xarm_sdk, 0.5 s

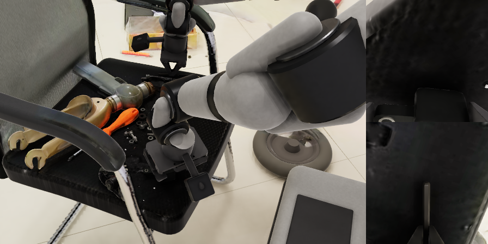R 555 -180 15, 15 -9 -98, 30 -94 14, 4. L 418 160 26, 19 -17 -97, 66 75 0, 62. Camera 205 664 652, 26 -70 -67, -94 -35 0
right.set_servo_cartesian([554.7, -179.9, 15.2, 172.1, -6.3, 18.6])
right.set_gripper_position(33)
left.set_servo_cartesian([418.4, 159.7, 25.8, 179.9, 14.9, 138.6])
left.set_gripper_position(585)

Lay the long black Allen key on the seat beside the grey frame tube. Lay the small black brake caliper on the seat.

right.set_servo_cartesian([557.5, -180.1, 15.5, 171.9, -7.1, 18.8])
right.set_gripper_position(0)
left.set_servo_cartesian([418.2, 160.8, 24.1, 179.6, 14.8, 138.2])
left.set_gripper_position(436)
